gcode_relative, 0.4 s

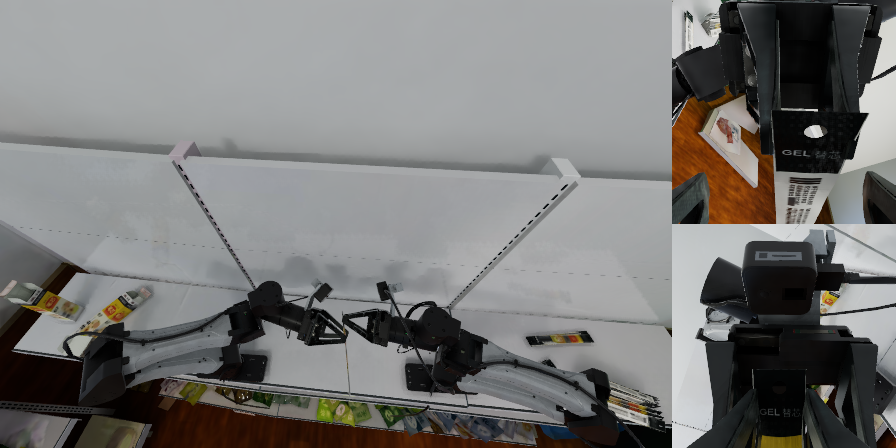R 70 -30 291, 17 99 -2, 42 -9 -90, 24. L 42 -14 268, -27 -96 -4, -39 7 92, 77. Camera -121 -12 882, 62 3 -78, 5 -100 0

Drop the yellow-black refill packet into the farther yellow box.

T1 G91 G1 X0.0 Y0.0 Z0.0 A0.0 B0.0 C0.0 S20.4
T2 G91 G1 X-0.1 Y0.0 Z0.4 A-0.2 B-0.4 C0.3 S77.6
